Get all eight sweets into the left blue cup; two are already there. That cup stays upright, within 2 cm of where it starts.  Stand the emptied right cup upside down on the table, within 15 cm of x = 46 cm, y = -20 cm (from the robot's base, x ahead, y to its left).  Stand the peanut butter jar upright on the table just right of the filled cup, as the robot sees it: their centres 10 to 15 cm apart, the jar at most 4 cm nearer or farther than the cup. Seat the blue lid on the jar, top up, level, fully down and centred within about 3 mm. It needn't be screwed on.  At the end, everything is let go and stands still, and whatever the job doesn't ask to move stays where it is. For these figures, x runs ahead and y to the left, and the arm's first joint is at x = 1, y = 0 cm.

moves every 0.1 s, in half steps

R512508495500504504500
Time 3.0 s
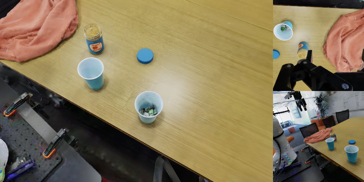C563 R407576354498599517409491541088e364513231

R521516488499510511500
R547534476498520521500
R570548465498530530500
R598570454497544543500
R617584448496552554500
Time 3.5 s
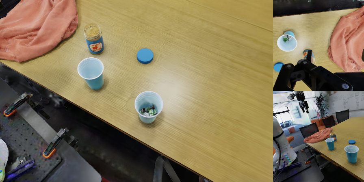C563 R417583348486598517419479555088e366511234

R627594444498556559500
R635596443496556563500
R636598444496556563500
R638596445496556563500
R640592450494556562500
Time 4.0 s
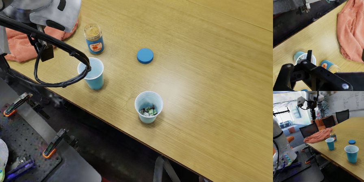C563 R440601335459587528458455579088e378502249

R642590451493554559500
R643592449493552561500
R647594445492550563500
R651596442493552565500
R657602439493552565500
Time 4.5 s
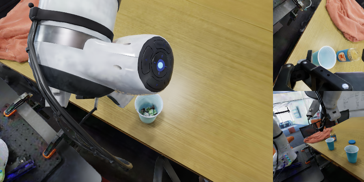C563 R463616324444568546508449586088e406500273

R660608438493550565500
R660612436493550565500
R655612438495548564500
R650608440496546563500
R649606441497548565500
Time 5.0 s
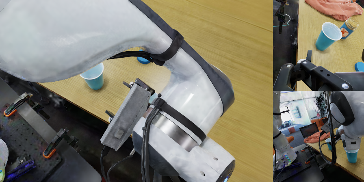C563 R488634312442548566555463575088e442521291

R651602440497550565500
R651600442499550566500
R647598440499550566500
R623604458501546563500
R600608473502544559500
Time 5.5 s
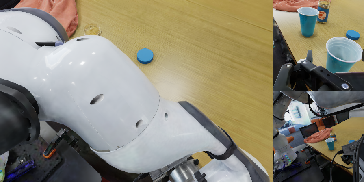C563 R512653302455530584586491549088e464551281

R563604499502534550500
R536594518502528541500
R519570525502518532500
R515550523500514522500
R518528513499508515500
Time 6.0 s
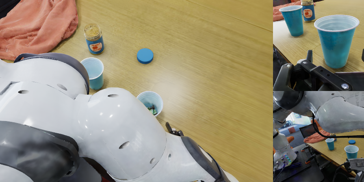C563 R514669305463521591593509535088e469567276

R521510503500506509500
R521500497499504506500
R522498495
R520498496
R518500495
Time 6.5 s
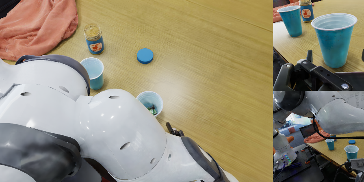C563 R516670305464521591593512534088e469568276

R515502496
R510504498
R504504500
hold
hold
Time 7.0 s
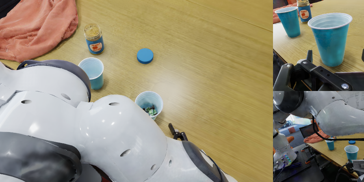C563 R517670305465520592594513533088e469569274

hold
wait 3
R496504509
R492510516
R485522535
R476536553
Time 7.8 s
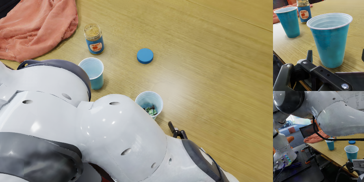C563 R517671307465519592593512533088e469570275

R469540567
R464540574
R463530571
R465520563
R467510553
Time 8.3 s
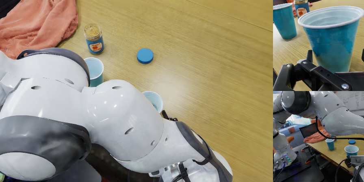C563 R513678320464519591593514534088e469571281

R471504546
R475498532501502494500
R480492523499502493500
R483490512498502495500
R487488505
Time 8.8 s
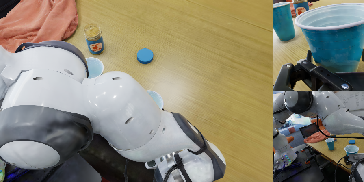C563 R511679326464519591593514534088e469570284

R488488503498502495460
R488490503500502496460
R488490503500502496460
R488492503499500497460
R488494503499500497460
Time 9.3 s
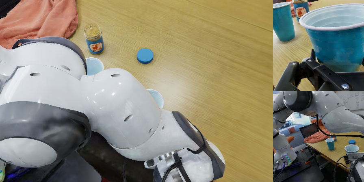C563 R510678326465520591593512534076e468568284

R490496502498500499460
R494498499
hold
R500502496
R502502496
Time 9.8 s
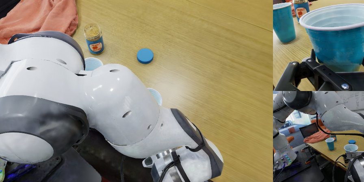C563 R509677326465520591594512533076e468566285

R502492496
R502480496
R502446496
R499416497
R492394507501500494490
R482382518502500487490
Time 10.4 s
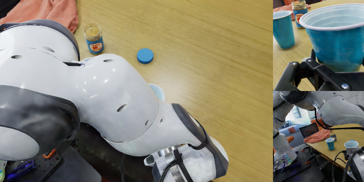C563 R511668327467520592594509532076e466558286

R467396544506500470490
R455418565508502453490
R444446586510504438490
R441462603513508428490
R438468612515512423490
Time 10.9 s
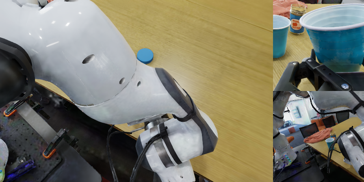C563 R504656341475524594592475531076e458540292

R439468615516512417490
R442466610516512417490
R447466603516512417490
R452464585513508419490
R458466568511506423490
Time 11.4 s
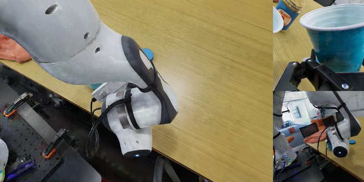C563 R494651362492521597568429521076e448529298

R464468542507502430490
R473470524506498438490
R484476510503498453490
R494480504501498465490
R501486503500500478490
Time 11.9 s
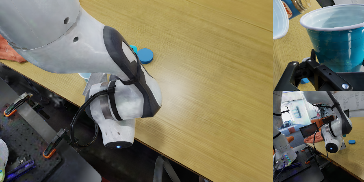C563 R487648365496520598541411519076e444524299

R505490503500502487490
R509494504499502493490
R511496505
R511496505
R511496505
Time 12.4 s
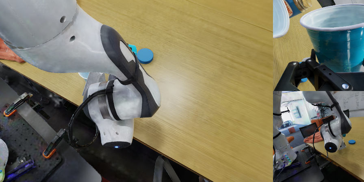C563 R487647365497520598538410520076e443523298

R508496506
R506498505
R505500504
hold
hold
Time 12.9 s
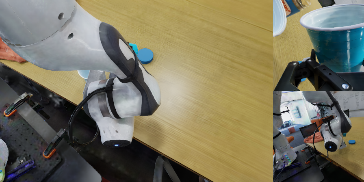C563 R488647366498520598537409520076e442523299

hold
R498500499501500494490
R496498498502498487490
R487496496502494474490
R477492493501492462490
R470490492502492459490
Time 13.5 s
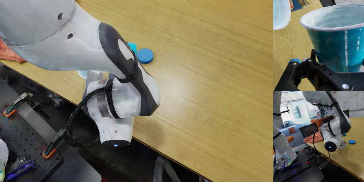C563 R487647366498520598524405520076e442522298

R468486493502492459490
R472484493501494465490
R478482496502494472490
R481484497502496477490
R484486497502496479490
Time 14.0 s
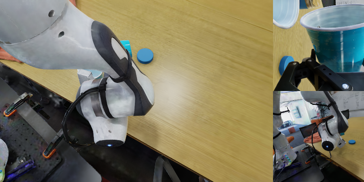C563 R484645366498520598504402520076e440521298

R484486497502496479490
R484488497502496479490
R485488495501496480490
R485488495501498480490
R485486495501498480490
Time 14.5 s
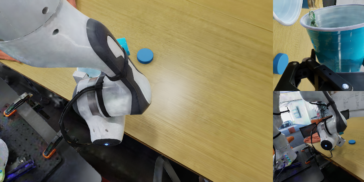C563 R482644366498520598491402520076e439519298

R485488495501498480490
R483486494500496478490
R483486494501496476490
R478486494501494471490
R476484495501494467490
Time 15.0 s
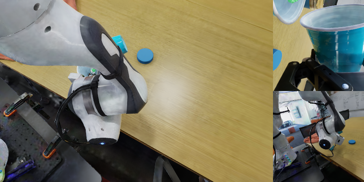C563 R479642366498520598476405518076e437518297

R468482493500492458490
R463480493500492451490
R455478491500490440490
R452476490501488434490
R450476489500486427490
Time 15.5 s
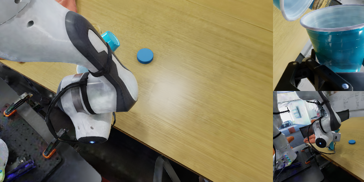C563 R472640367497520598444419515076e433514297

R451478487501486425490
R470472483500490427490
R488468479500492431490
R537470465499498442490
R577472455499502448490
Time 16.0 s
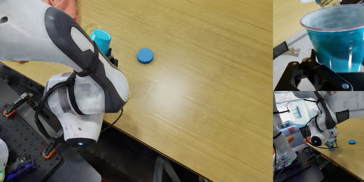C563 R471636364500520598415449511076e429511294

R619492443496504454490
R647510436495504455490
R664540429496504458490
R671570428496502462490
R660606431497498470490
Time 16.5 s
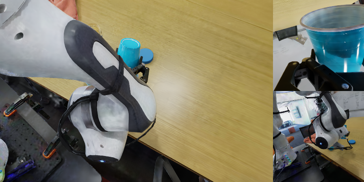C563 R498636352514522597405474520076e436515292

R648630439499494475490
R631646446499492479490
R619652453501492485490
R592642467502492487490
R569628478504494491490
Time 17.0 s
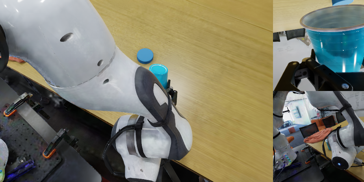C563 R520657343517524596403485521076e454535295

R541602489505494494490e560618514
R522580495506494496490e542596514
R512556497506494496490
R506538496504496497490
R505524494504496497490
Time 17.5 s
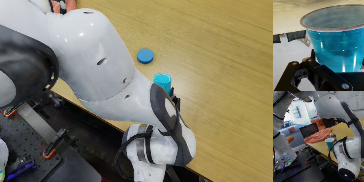C563 R524668343517522596403486520076e460548296

R503514495
R501512494504496497514
R499512493504496497512
R499512493504496497512
R499514493503496499506
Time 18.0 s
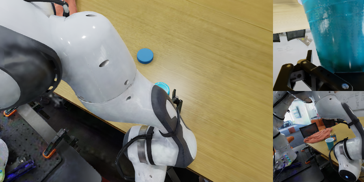C563 R525669342516521596403487519088e461549296

R500512496
R498508499
hold
hold
R499496502
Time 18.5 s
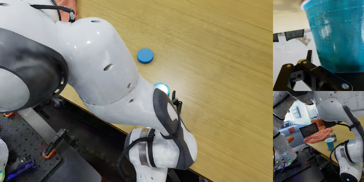C563 R525671342515520597402487518088e462552297

R500494500
R498496499
R498496499
R498496499
R498496499
R498496499
R498496499
R498496499
R498496499
R498496499
R498496499
R498496499
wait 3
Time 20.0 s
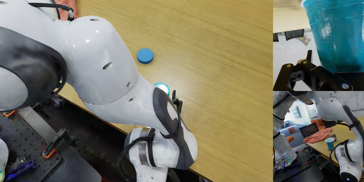C563 R525670342515520597402487518088e461551297

hold
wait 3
R501498494
R499492488
R498474472496500500500
R496454458491500500500
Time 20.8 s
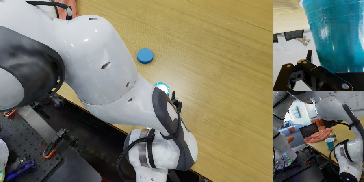C563 R524669340514522597402487517088e460548297

R494426448481502502500
R491404445471504506500
R486398464454508511500e396350527
R482396487441510516500e366340537
R474420530437516520500
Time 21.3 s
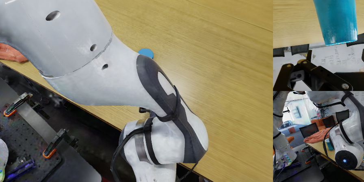C563 R525655330515546588404486524088e449530298

R467442564437522525500
R458470595439526526500
R455490611439528528500
R455502629439530528500
R470504599455522520500
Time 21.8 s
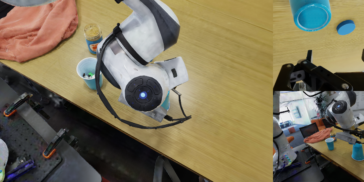C563 R518650349515579559412484544088e427516308

R479506599458522517500
R494508573469518514500
R499510580466520515500
R502514570470518512500
R501522585464518514500
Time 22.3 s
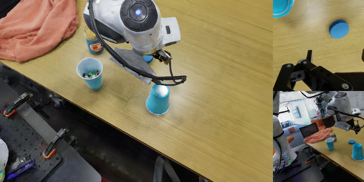C563 R513648364512591540418486556088e419516317

R502526574468516511500
R499552589460520514500
R494576604451522518500
R496616598450522520500
R504646589452520517500e520666623
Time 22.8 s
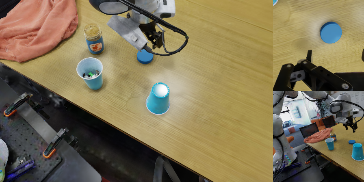C563 R509654381505598517427492568088e414526330

R510664563460514514500e535668602
R516668541468510511500
R516636526480506510500
R516602517488504507500
R512564512493502505500
